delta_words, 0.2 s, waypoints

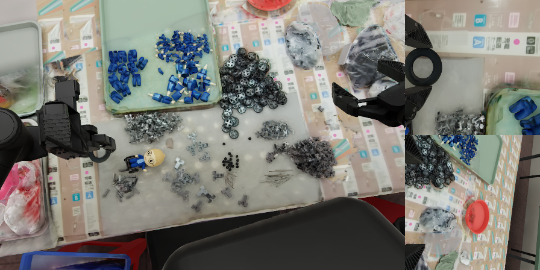R 323 614 282, -35 58 73, 90 -2 44, 108. L -279 814 145, 0 100 0, 98 0 20, 59. Camera 853, 0 97 22, 100 0 0

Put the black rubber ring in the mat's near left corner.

L right 0 tipaway 0 close 7
